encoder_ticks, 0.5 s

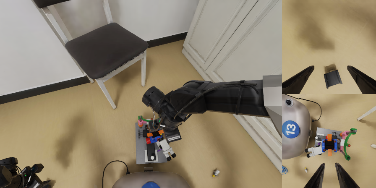R joints 46 128 -106 48 -24 -61, 331 -61 371, 2 -6 -100, 98 22 0, 24. L joints 44 157 -49 -41 -21 73, 147 558 124, 3 -1 -100, -56 -83 -1, 76. Camera 230 40 823, 51 0 -86, -1 -100 0
2568,3502,840,2595,1779,1356,24,2543,3832,1485,1586,1807,2876,76

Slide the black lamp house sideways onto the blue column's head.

2568,3502,840,2595,1779,1356,23,2625,3863,1465,1635,1829,2805,77
